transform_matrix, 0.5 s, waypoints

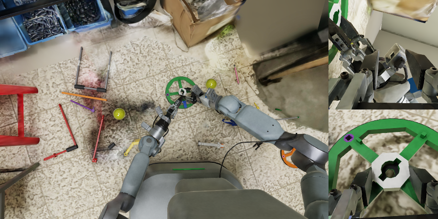R 442 1 57, 32 62 -72, 81 -57 -13, 46. L 391 27 168, 80 -59 -10, 25 18 95, 35. Camera 293 200 1105, 5 -9 -100, -1 -100 9
right matrix: 0.487 0.814 0.317 0.442 0.542 -0.566 0.620 0.001 0.684 -0.130 -0.717 0.057; gripper: 0.046
left matrix: 0.548 0.247 0.799 0.391 0.784 0.180 -0.594 0.027 -0.290 0.952 -0.096 0.168; gripper: 0.035

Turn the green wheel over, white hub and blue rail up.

right matrix: 0.367 0.855 0.367 0.394 0.599 -0.519 0.610 0.009 0.712 -0.004 -0.702 0.029; gripper: 0.000
left matrix: 0.548 0.248 0.799 0.391 0.785 0.178 -0.594 0.027 -0.290 0.952 -0.097 0.168; gripper: 0.036
